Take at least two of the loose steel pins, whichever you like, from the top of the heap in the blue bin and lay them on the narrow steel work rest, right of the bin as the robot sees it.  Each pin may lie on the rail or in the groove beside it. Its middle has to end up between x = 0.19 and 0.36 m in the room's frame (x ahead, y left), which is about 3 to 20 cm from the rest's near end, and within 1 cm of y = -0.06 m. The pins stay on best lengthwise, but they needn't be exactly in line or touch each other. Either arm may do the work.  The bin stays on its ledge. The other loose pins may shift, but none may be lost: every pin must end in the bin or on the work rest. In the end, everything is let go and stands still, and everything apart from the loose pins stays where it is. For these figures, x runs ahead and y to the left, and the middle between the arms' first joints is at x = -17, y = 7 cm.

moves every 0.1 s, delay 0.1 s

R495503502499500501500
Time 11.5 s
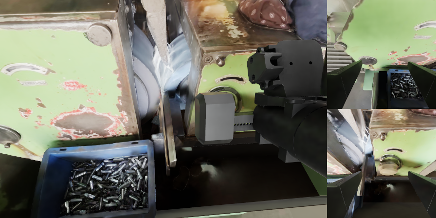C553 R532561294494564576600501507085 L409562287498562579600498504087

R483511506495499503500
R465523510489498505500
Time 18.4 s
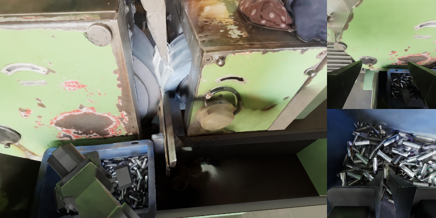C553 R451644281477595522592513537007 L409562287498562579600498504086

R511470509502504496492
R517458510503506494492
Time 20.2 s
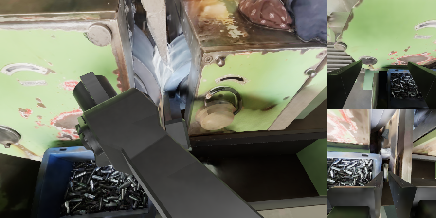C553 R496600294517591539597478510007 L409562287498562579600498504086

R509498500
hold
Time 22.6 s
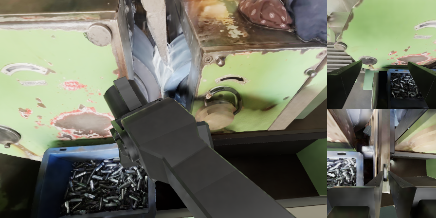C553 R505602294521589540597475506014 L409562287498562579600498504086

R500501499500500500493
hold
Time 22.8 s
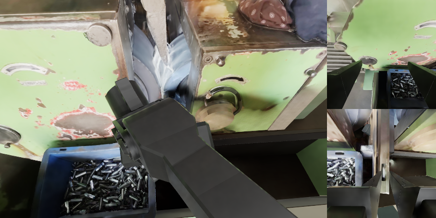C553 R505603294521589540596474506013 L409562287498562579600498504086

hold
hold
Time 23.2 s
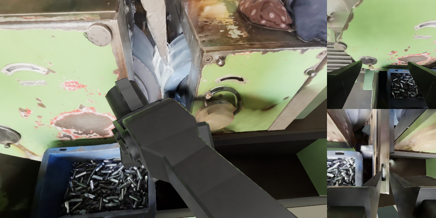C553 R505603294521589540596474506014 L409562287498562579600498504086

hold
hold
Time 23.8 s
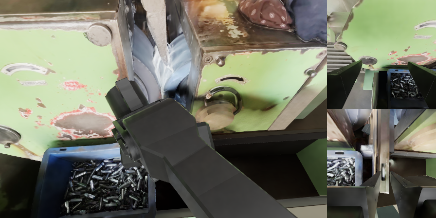C553 R505603294521589540596474506017 L409562287498562579600498504086

R497488500500500500511
R497488499500500500511
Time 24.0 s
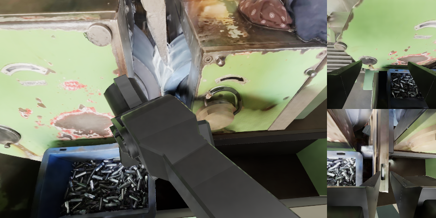C553 R505601294521589540596474507019 L409562287498562579600498504086

R498492499500500500506
R500498500
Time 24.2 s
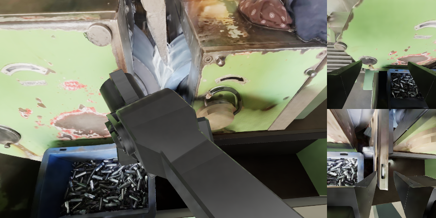C553 R504599293521589539596474507030 L409562287498562579600498504086

hold
hold
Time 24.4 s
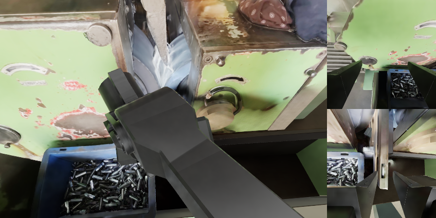C553 R504598293521589539596474507028 L409562287498562579600498504086

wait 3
R474503500499496504500
R415511494497488512500
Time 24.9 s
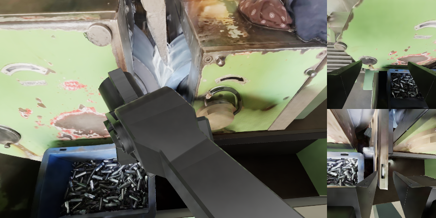C553 R503598294521589540596474507028 L409562287498562579600498504086

R368519479494481517500
R384518472493483515500
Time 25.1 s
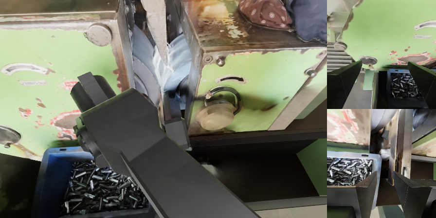C553 R483601292509592539597483517028 L409562287498562579600498504086

R445510483496492507500
R490502497
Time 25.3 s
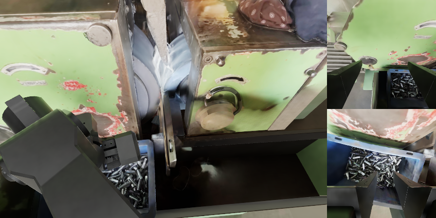C553 R462605286496594534596494528028 L409562287498562579600498504086

hold
hold
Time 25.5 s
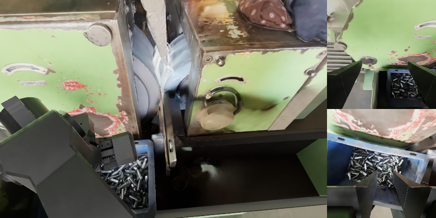C553 R462606286496594534596494528028 L409562287498562579600498504086

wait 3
R497504501
R489516501499498502500
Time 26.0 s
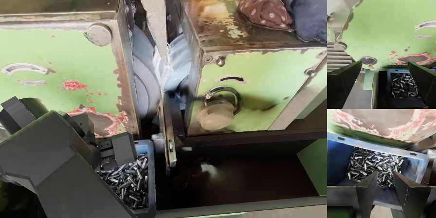C553 R462606286496594534596494528028 L409562287498562579600498504086

R480531501498495504500
R474545500498493506500
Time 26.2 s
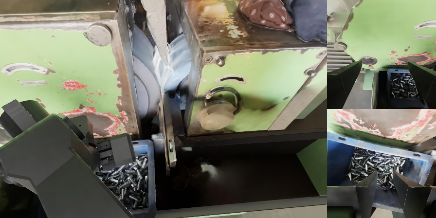C553 R459609286494594534596495529028 L409562287498562579600498504086

R471553498497491507500
R472556495497491507500
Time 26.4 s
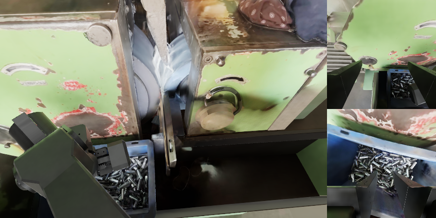C553 R454619286488594532594501534028 L409562287498562579600498504086

R475553492497491507500
R481546492498492507500
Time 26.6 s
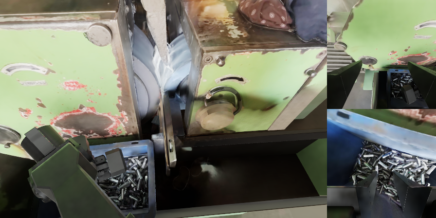C553 R449630285481594529592506540028 L409562287498562579600498504086

R486537492498494506500
R492523495498496503500
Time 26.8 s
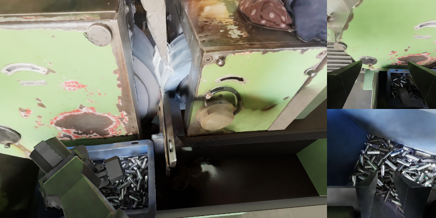C553 R445639283475593526589511544028 L409562287498562579600498504086

R497509497
R499502499
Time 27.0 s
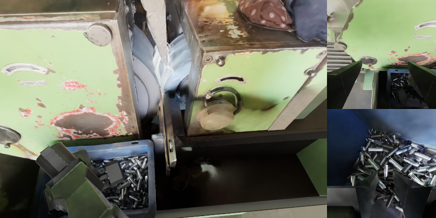C553 R444643282473593524588513546028 L409562287498562579600498504086

hold
hold
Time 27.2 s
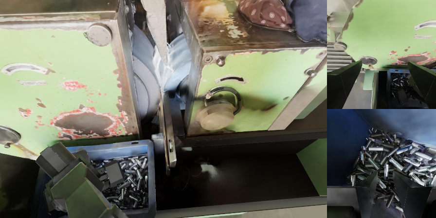C553 R444643282473593524588513546028 L409562287498562579600498504086

hold
R500504501500505500486
R500507502500510501486
R501507501500510501495
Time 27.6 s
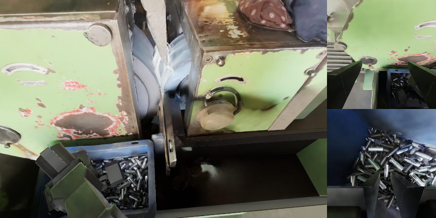C553 R444644282474593525589513543013 L409562287498562579600498504086

R501507500500505500507
R501507500
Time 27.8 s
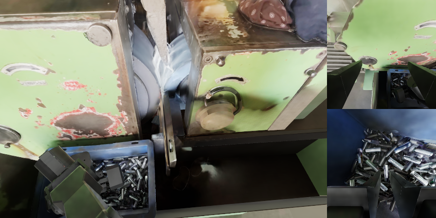C553 R444645282475593527592514537016 L409562287498562579600498504086

R501506500
R500505500
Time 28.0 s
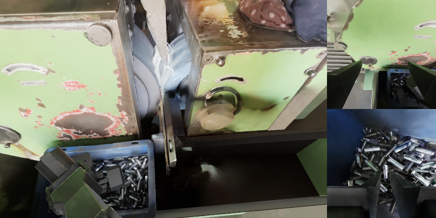C553 R444646282475593527592514537016 L409562287498562579600498504086

R500505499
R500505499
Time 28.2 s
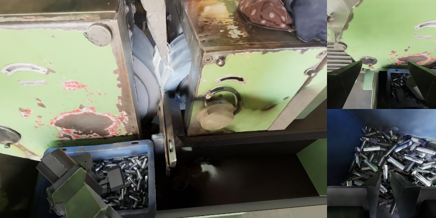C553 R444647282475593527592514537016 L409562287498562579600498504086

R501504499
R500503500
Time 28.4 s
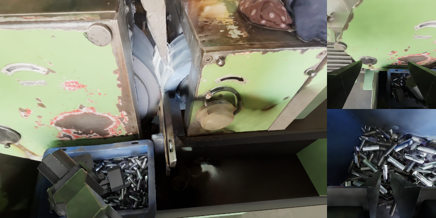C553 R444648282475593527592514537016 L409562287498562579600498504086

R500501501500500500484
R500500500500500500484
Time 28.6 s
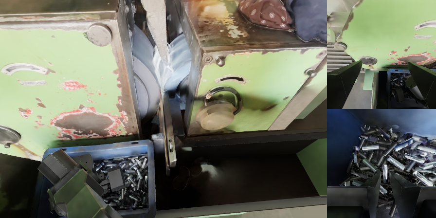C553 R444648282475593527592514537012 L409562287498562579600498504086

R500501500500500500492
R500501500500500500492
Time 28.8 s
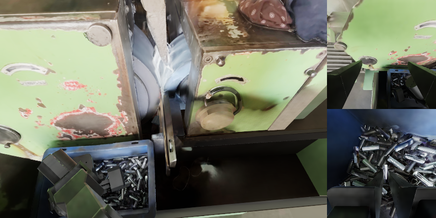C553 R444648282475593527592514537007 L409562287498562579600498504086

R501501500500500500492
R501498499
R501495499
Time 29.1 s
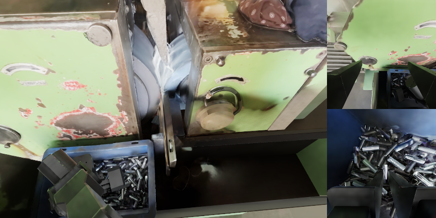C553 R444648282475593528592514537007 L409562287498562579600498504086

R500491500
R499488500
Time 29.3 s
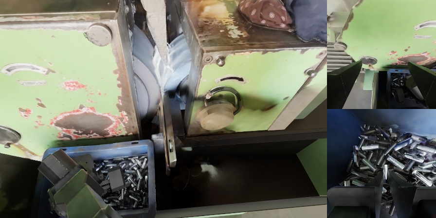C553 R445647281476593527592513537007 L409562287498562579600498504086

R499491501
R499496501
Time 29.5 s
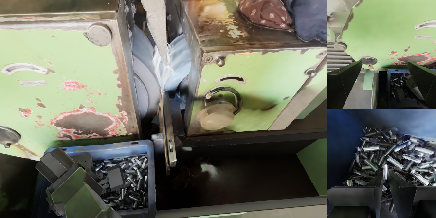C553 R444645282476593527592513537007 L409562287498562579600498504086

R499498500
hold
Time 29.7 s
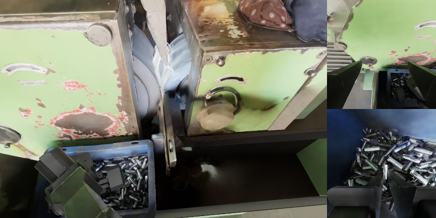C553 R444645282476593527592513537007 L409562287498562579600498504086

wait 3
R502494502500501499492
R509481506501502497492
R519463510502504495492
